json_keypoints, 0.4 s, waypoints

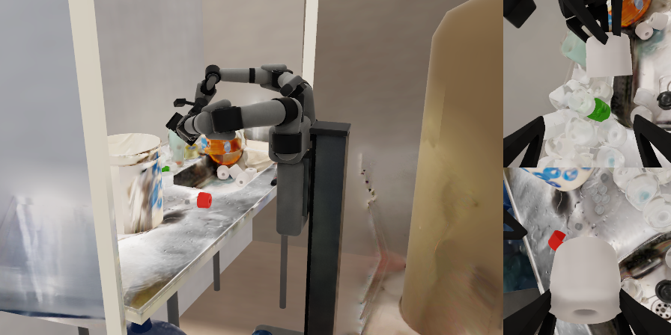R 474 -149 227, -4 71 -71, 65 -52 -56, 45. L 469 -31 255, 41 -83 -37, -78 -11 -61, 75. Base. Camera -337 1697 796, 28 -90 -34, -96 -30 0
{"right": {"points": [479.4, -233.5, 312.0, 453.4, -131.9, 245.3, 495.5, -165.5, 209.2]}, "left": {"points": [419.4, 69.3, 299.4, 431.3, -35.9, 225.6, 505.9, -25.2, 283.7]}, "base": [0.0, 0.0, 0.000]}

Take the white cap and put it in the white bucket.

{"right": {"points": [479.3, -223.6, 312.3, 459.5, -122.1, 246.0, 492.3, -149.4, 215.3]}, "left": {"points": [417.0, 59.7, 291.4, 426.8, -47.6, 218.0, 505.2, -35.8, 282.0]}, "base": [-0.1, 0.0, 0.000]}
